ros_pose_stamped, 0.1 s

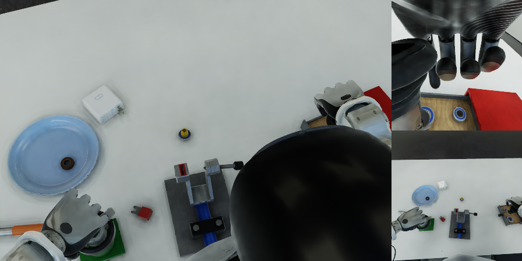R 283 -259 61, -2 -8 -100, -99 15 1, 30, tips -6 -69 136, -7 -113 134, 5 -76 88, 19 -80 85, 30 -85 75. L 193 212 76, 15 13 -98, 62 -78 -1, 69, tips -10 57 138, -10 141 132, 7 79 84, 22 81 85, 36 82 77. Camera -32 94 714, 48 -14 -86, -27 -96 0
right_pose: {position: {x: 0.2834, y: -0.2590, z: 0.0610}, orientation: {x: 0.653, y: -0.756, z: 0.023, w: 0.033}}
right_gripper: {position: 0.0303}
right_thumb: {thumb_x: -0.0060, thumb_y: -0.0691, thumb_z: 0.1363}
right_index: {index_x: -0.0069, index_y: -0.1130, index_z: 0.1342}
right_middle: {middle_x: 0.0051, middle_y: -0.0759, middle_z: 0.0876}
right_ring: {ring_x: 0.0192, ring_y: -0.0795, ring_z: 0.0855}
right_little: {little_x: 0.0304, little_y: -0.0851, little_z: 0.0753}
left_pose: {position: {x: 0.1934, y: 0.2117, z: 0.0761}, orientation: {x: -0.940, y: -0.327, z: -0.092, w: 0.038}}
left_gripper: {position: 0.0690}
left_thumb: {thumb_x: -0.0096, thumb_y: 0.0566, thumb_z: 0.1378}
left_index: {index_x: -0.0103, index_y: 0.1414, index_z: 0.1321}
left_middle: {middle_x: 0.0067, middle_y: 0.0787, middle_z: 0.0844}
left_ring: {ring_x: 0.0216, ring_y: 0.0814, ring_z: 0.0847}
left_little: {little_x: 0.0356, little_y: 0.0818, little_z: 0.0770}

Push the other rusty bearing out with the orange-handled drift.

right_pose: {position: {x: 0.2834, y: -0.2588, z: 0.0610}, orientation: {x: 0.653, y: -0.756, z: 0.023, w: 0.032}}
right_gripper: {position: 0.0342}
right_thumb: {thumb_x: -0.0059, thumb_y: -0.0695, thumb_z: 0.1361}
right_index: {index_x: -0.0068, index_y: -0.1126, index_z: 0.1341}
right_little: {little_x: 0.0304, little_y: -0.0851, little_z: 0.0752}
left_pose: {position: {x: 0.2133, y: 0.1922, z: 0.0906}, orientation: {x: -0.937, y: -0.335, z: -0.096, w: 0.034}}
left_gripper: {position: 0.0497}
left_index: {index_x: -0.0103, index_y: 0.1413, index_z: 0.1322}
left_ring: {ring_x: 0.0216, ring_y: 0.0813, ring_z: 0.0849}
